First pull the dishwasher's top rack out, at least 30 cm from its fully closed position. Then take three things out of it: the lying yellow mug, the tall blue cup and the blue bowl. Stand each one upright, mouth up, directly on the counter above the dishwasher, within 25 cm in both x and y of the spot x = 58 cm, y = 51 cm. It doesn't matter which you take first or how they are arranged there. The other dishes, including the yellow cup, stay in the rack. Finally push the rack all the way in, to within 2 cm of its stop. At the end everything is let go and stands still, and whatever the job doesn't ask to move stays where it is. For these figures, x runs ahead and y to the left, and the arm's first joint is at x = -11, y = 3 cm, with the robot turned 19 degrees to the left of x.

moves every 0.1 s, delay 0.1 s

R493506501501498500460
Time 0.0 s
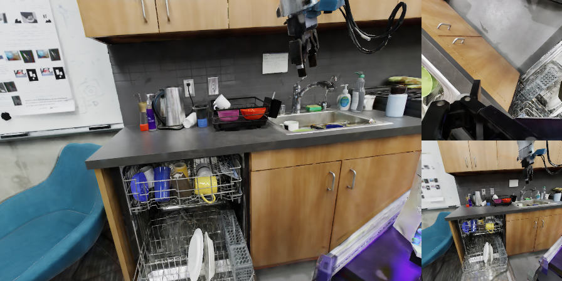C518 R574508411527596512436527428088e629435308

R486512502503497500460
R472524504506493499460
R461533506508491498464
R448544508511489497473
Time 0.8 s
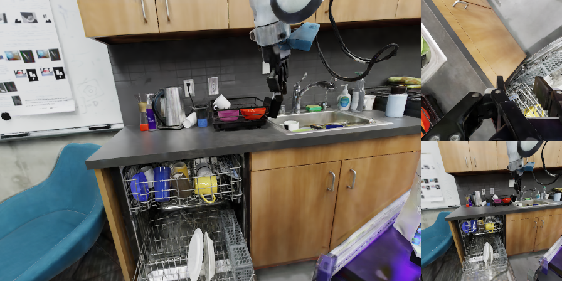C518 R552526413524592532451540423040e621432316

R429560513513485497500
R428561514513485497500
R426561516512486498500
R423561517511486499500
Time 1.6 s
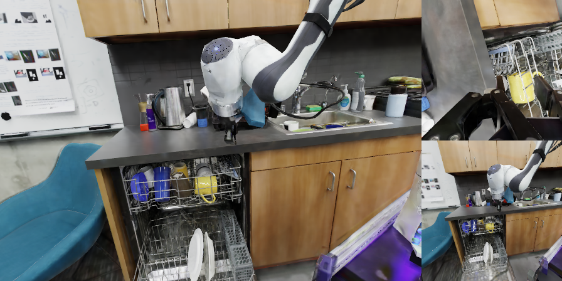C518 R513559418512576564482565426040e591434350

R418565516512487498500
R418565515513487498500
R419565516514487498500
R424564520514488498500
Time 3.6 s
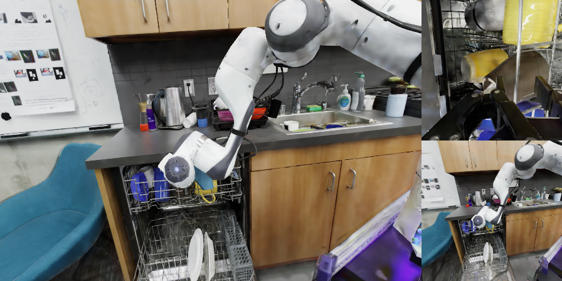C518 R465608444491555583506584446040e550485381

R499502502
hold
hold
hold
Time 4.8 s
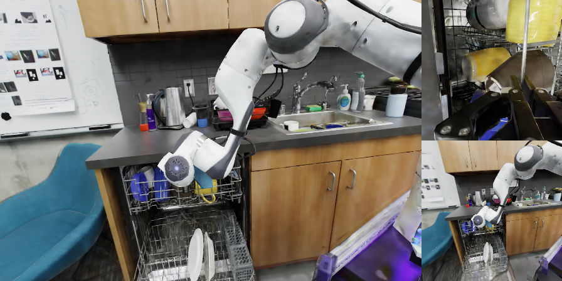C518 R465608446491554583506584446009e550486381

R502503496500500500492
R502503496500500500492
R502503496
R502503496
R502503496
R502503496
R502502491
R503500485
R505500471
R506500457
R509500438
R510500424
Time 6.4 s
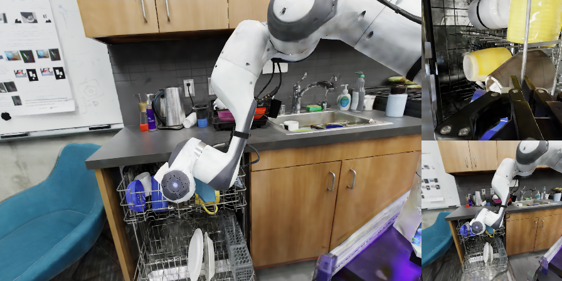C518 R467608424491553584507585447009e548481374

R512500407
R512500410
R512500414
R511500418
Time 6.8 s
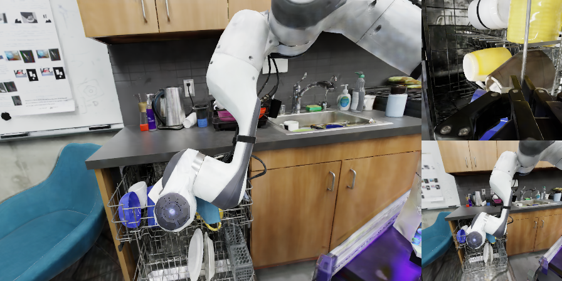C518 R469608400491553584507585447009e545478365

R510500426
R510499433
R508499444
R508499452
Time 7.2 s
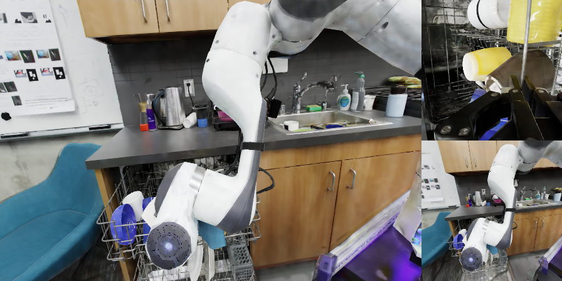C518 R472608380490554584508584447009e542477358

R506499463
R506499471
R504499481
R504499487
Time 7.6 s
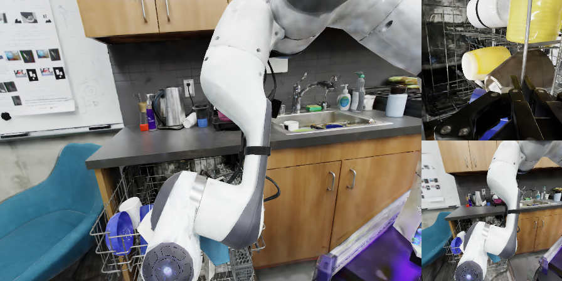C518 R473608371490554583508584446009e541477354

R503499491
R503499492
R503499492
R503499492
R503499492
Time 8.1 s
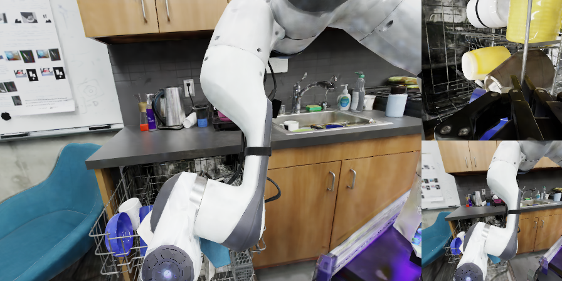C518 R473608370489554583508584446009e541477353

R503499493
R503499496
R502499499
R502499503
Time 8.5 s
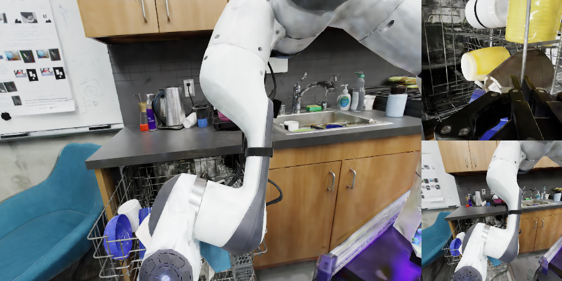C518 R473608367490555583507583445009e541477352

R502499505
R502499506
R501499506
R501499506
R501499506
R501499506
R501499506
R501499505501501500531
R501499505501501500531
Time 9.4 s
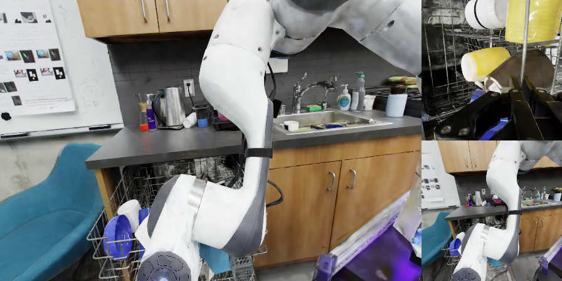C518 R473608367491555583506584445009e541477352

R501499504500500500530
R498501499499499500521
R497501496498498500512
R497501494
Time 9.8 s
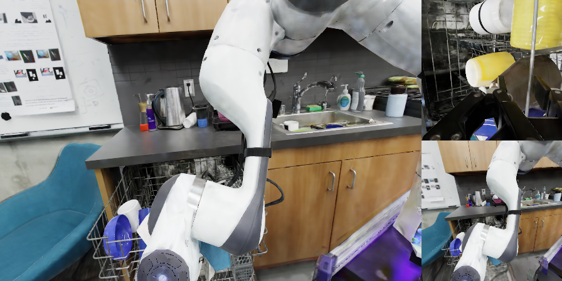C518 R474607369493553584505585447038e541477352

R497501494
R497501494
R497500496
R498499497
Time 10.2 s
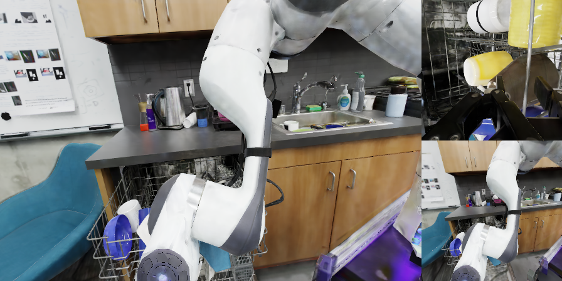C518 R474608368492555583505584446040e541477352

R498498499
R499498500
R499498501
R500492495
R501486489499500501500
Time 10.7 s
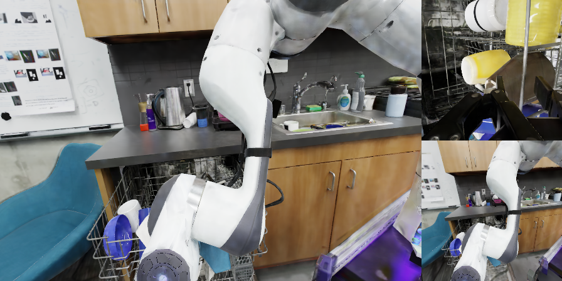C518 R474608367492555583505583445040e541477352

R500478482496502502500
R502472479494505502500
R499470486489508503500
R496471495486511504500
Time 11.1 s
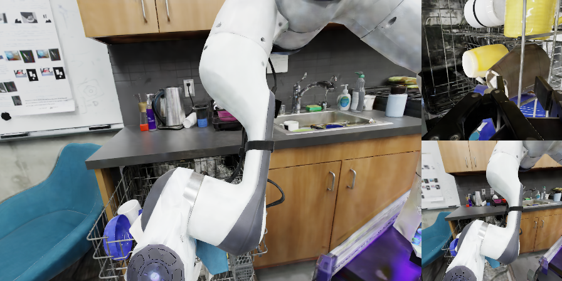C518 R472603362491558581503582442040e543474352

R490472505480514505500
R487472512477516506500
R482472514474518507500
R479471514472519508500
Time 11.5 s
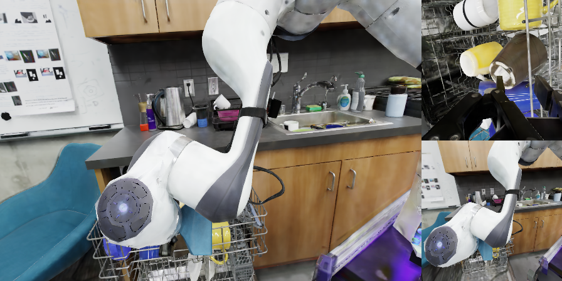C518 R468595361496571570490569429040e548467356

R477475514471520508500
R476479514471520508500
R475486516471520508500
R474491518471519508500
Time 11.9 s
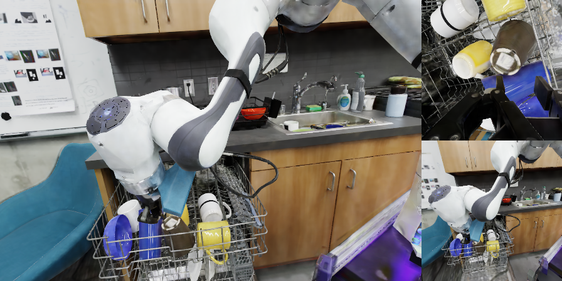C518 R460587366499588548470545416040e555462365

R473499521471519509500
R471506523470519508500
R469516527469520508500
R467522529469520508500
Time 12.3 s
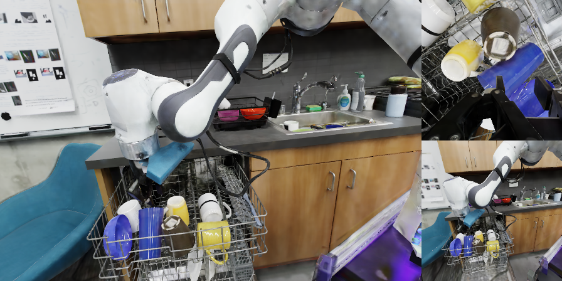C518 R453583374496597523451519415040e559464375

R465527531468519509500
R465530531468519509500
R466529529470518508500
R467527527472516507500
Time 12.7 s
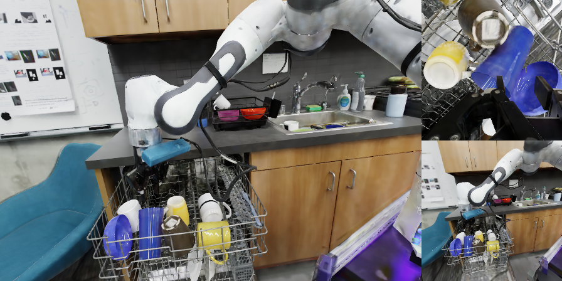C518 R446588385489599498436491424040e561474387

R470523521476514506500
R473520516479512506500
R478516511483510505500
R482513507486508503500
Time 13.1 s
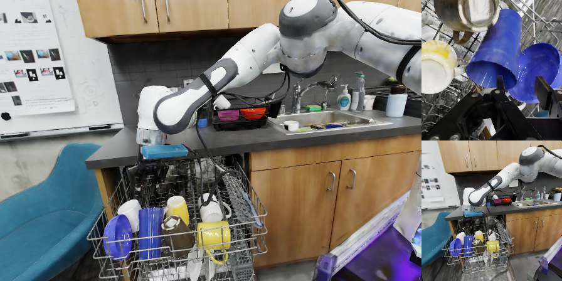C518 R439593393481596480428472436040e561487394

R488509503489505502500
R491507500492503501500
R495506498494502500500
R497505497495502499500
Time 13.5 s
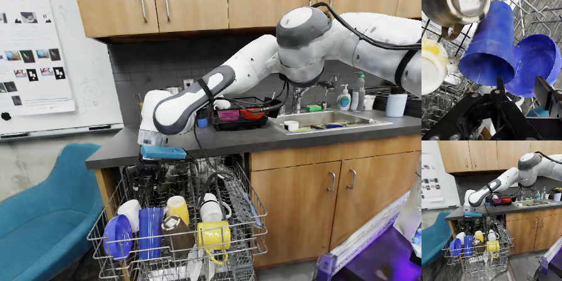C518 R436595395477594475427466441040e561492396

R499505497495501499500
R499505498496501499500
R500505498496501499500
R501504499498501498500
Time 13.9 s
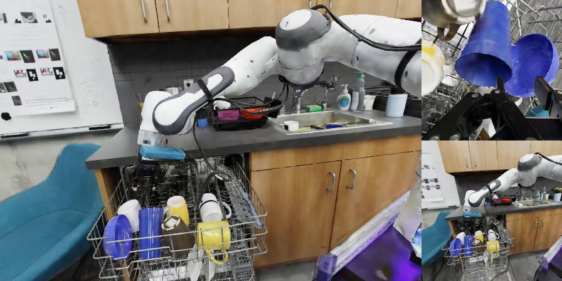C518 R435595394476593473426464443040e561493396

R502502499
hold
hold
hold
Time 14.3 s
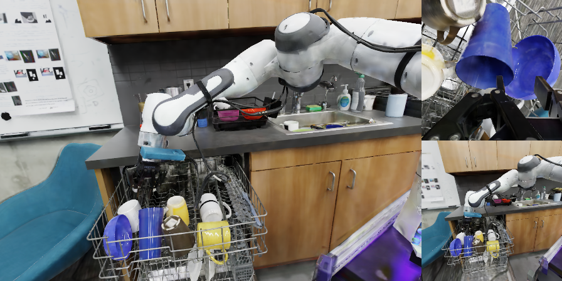C518 R435596394477593471425464444040e560495396

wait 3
R499507498501502500500
R498515496502504500500
R495525494503505500500
R492534493503506501500
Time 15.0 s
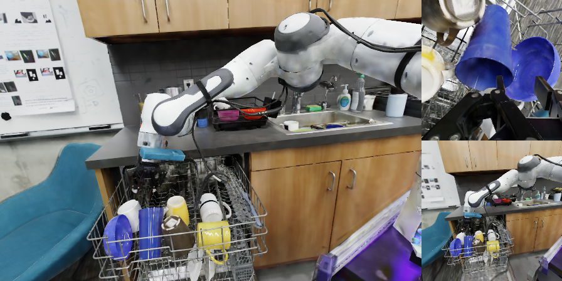C518 R435598393477593471425464444040e560495396

R489535493503505502500
R488534495502504502500
R488528499502503502500
R488522501502503502500
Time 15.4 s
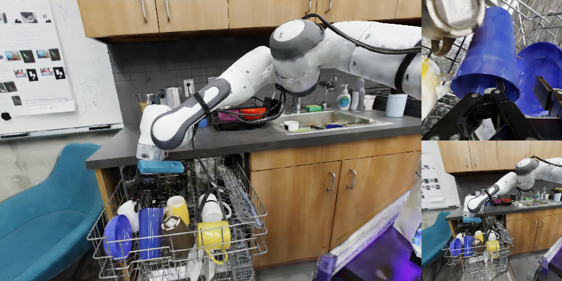C518 R434606390478593472424465445040e557499394

R490515504502503502500
R491510505503503503500
R493506506503503503500
R494505506503503502500
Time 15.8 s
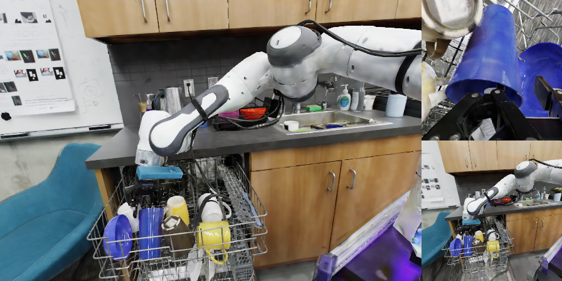C518 R433610389478593472423465446040e555502393

R495504505503502502500
R495505505503502502500
R496504504502502502500
R497503502
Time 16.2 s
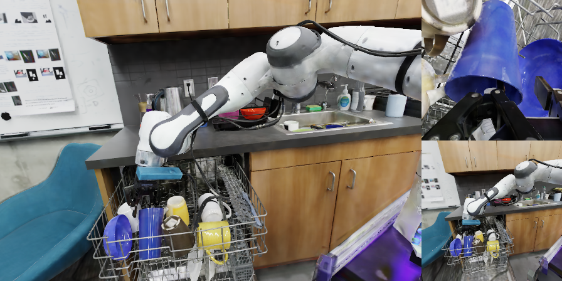C518 R432610390476593473423465447040e555502392

R499502501
hold
hold
hold
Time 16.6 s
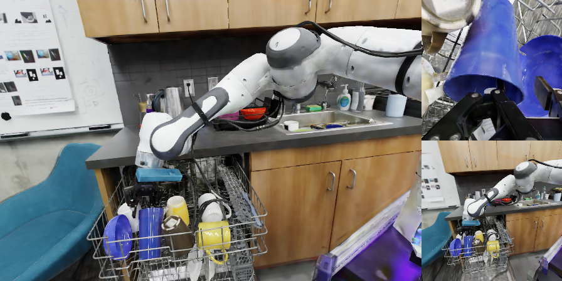C518 R432611390475593475423465447040e555503392

hold
R501500500500500500460
R501500500500500500460
R501500500500500500463
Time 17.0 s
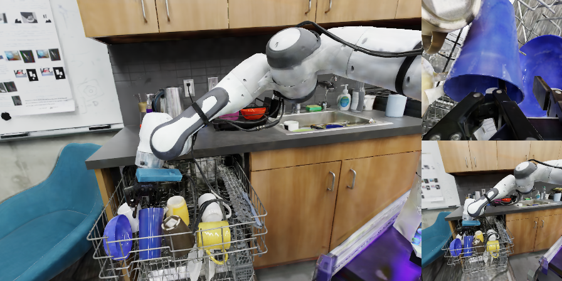C518 R432611390475593475423465447033e555503392

R501500500500500500473
R501500500500500500482
R501500500500500500491
R501500500500500500492
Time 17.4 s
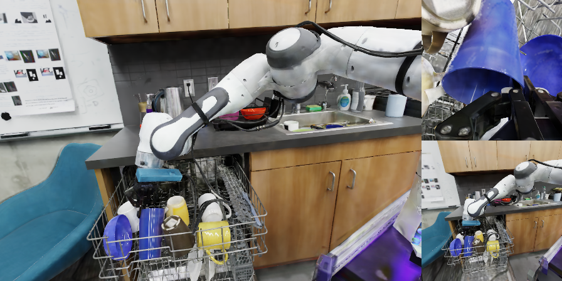C518 R432611390475593475423465447008e555502392

R501500500500500500492
R501500500500500500492
R501500500
R501500499
R501500500
R501500500
R501493500
R501486500
R501472502
R502458502
R503442502
R506433501
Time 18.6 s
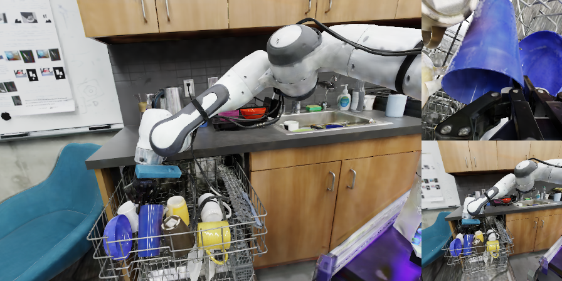C518 R431607392474593476423465447008e556500393

R507433499
R509437497498499497492
R510450495498499497492
R511462494497499496492
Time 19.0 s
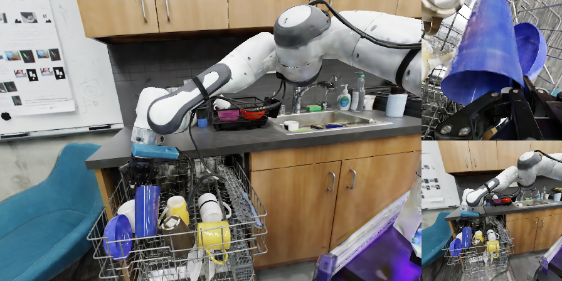C518 R430590394472593477423464447008e558491393

R512476493497499496492
R511485493497499496492
R511490493497499496492
R510492492497498497492
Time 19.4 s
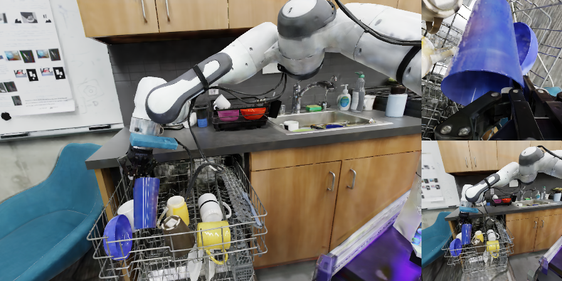C518 R430584394472593478423464447008e560486393

R509491493497498497492
R509491494497499497492
R507490495498498497492
R505492497
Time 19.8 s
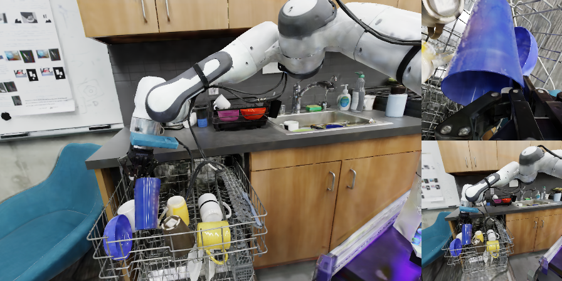C518 R432584393474593476422465448008e560486393

R503496498
hold
R500502500
R500503501
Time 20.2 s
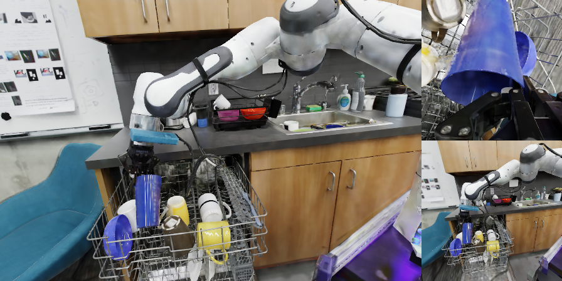C518 R433582392476594475422466447008e560484392

R499502501
R498502501
R498501500
R498501500
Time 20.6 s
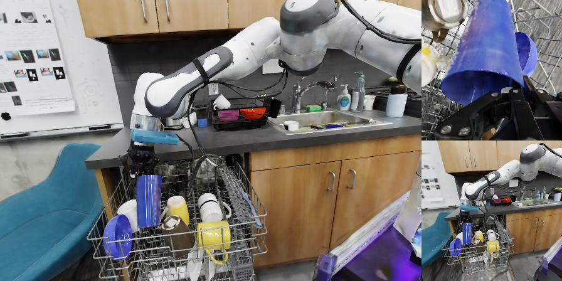C518 R433582392476594475423466446008e561484393

R498501500
R498501500
R498501500
R499494504501501501492
R500486509503501501492
R502471517506501501492
R505457524509501501492
R509441532513501501492
R514432536516501500492
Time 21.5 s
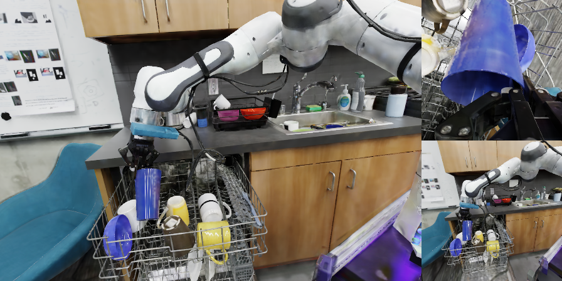C518 R432575397474594479423466446008e562480392

R519426539518501499492
R522424541519501499492
R524427546520501498492
R525431551521501498492
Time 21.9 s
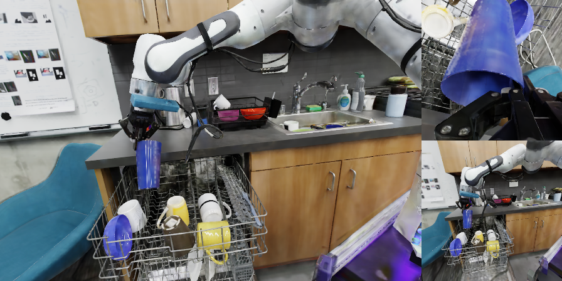C518 R434553408471595492423472442008e567469388

R525441561522501498492
R523449569522501499492
R521461578521501499492
R518470583521501499492
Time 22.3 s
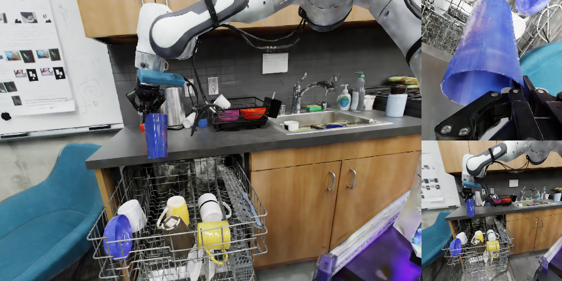C518 R439535424471595510423483439008e572459384

R514482587519501499492
R510490588518500500492
R506496588517500501492
R500500588517499502492
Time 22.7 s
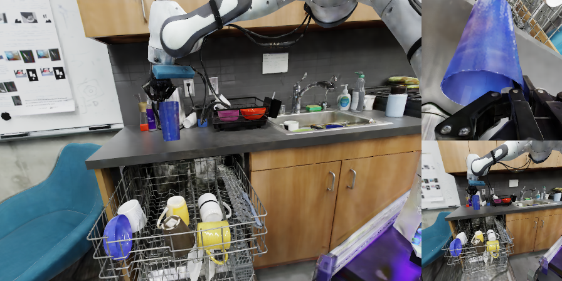C518 R447529449473593527421495438008e573459385

R496504583515499502492
R493507577514499503492
R490515564512499503492
R489523553511499503492
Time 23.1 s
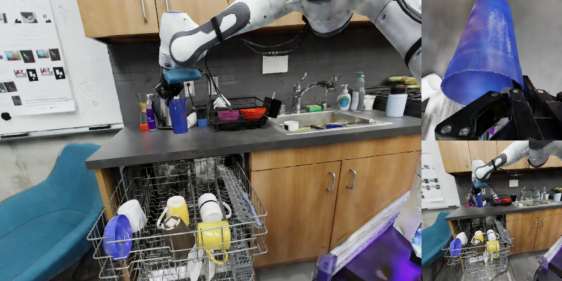C518 R451531472473588538421503439008e572465389

R487530536509499502492
R486533524507498502492
R486527514505498502492
R487520510505499502492
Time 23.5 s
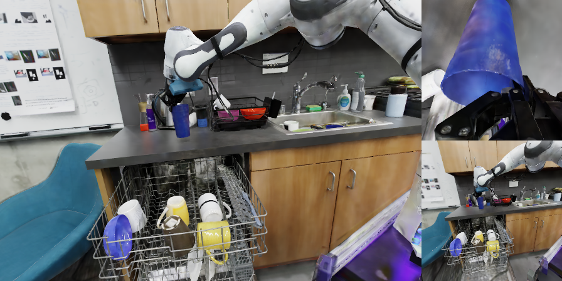C518 R451540481473586542421505439008e569471393

R489512509505499502492
R490507508505500502492
R491506507504500502492
R492505507503501502492
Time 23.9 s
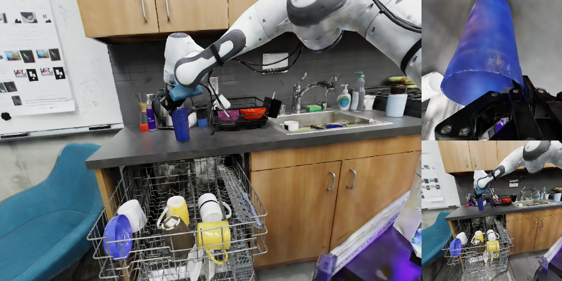C518 R450543482472586543422506438008e568474393

R492505507503501502492
R492505507503501502492
R492505507503501502492
R492505507503501502492
R492505506503501502492
R494505504
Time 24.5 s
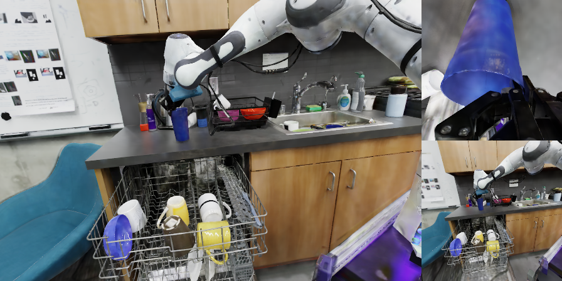C518 R449543483472585545422507438008e568474393

R497505502
R500505501
R501505500
R501505499
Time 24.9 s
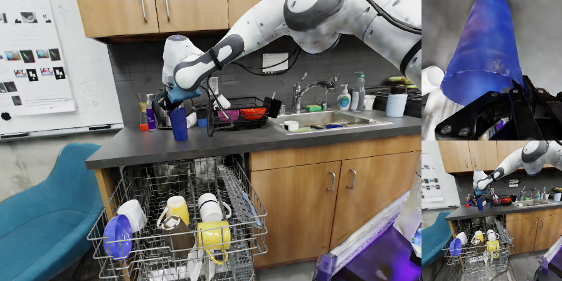C518 R447543484471584546421507439008e567476393

R501505499
R501504499
R501504499
R501504499
R501504499
R501504499
R501504499
R501504499499500499527
R501504499499500499527
R501504499499500499526
R500497500500500500517
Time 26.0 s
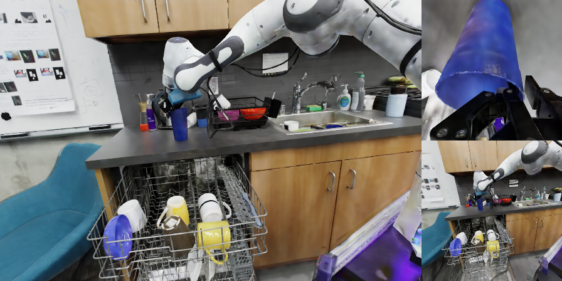C518 R448546483472584546421507439023e566477394

R499488501501500501508
R499486501
R500489499
R501493498
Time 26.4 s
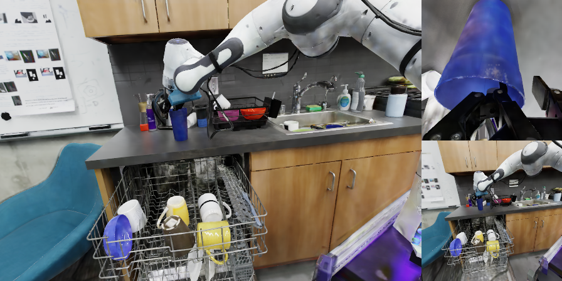C518 R447546484471584546421506439036e566477394

R502496497
R503499497
R503501497
R503502497
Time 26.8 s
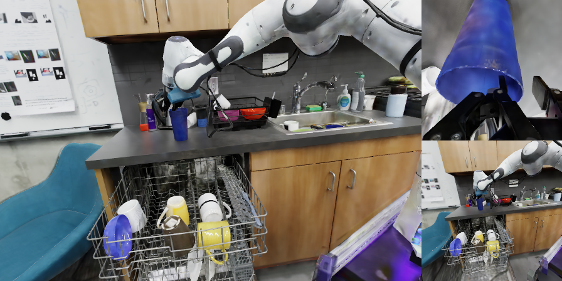C518 R447544484471584546421506439036e566477394

R506495493
R508486490
R513473483
R517463476499499500500
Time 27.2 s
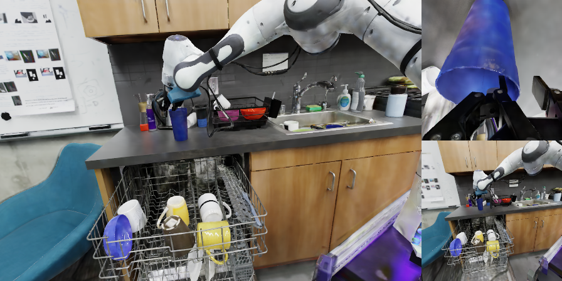C518 R447543483471584547422507438036e567474393

R517467461496497501500
R516475449493495501500
R512490433490491502500
R509502422488488503500
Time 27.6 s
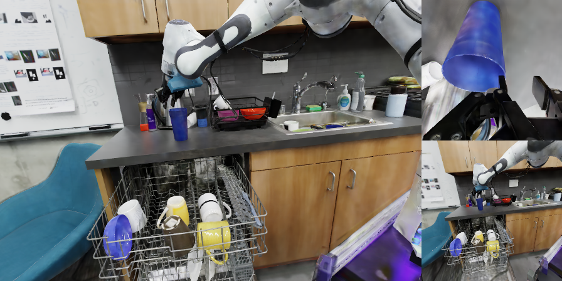C518 R450533473469584544423504436036e572464389

R507512414487484504500
R506517412487483504500
R503524414486482505500
R500528416486482505500
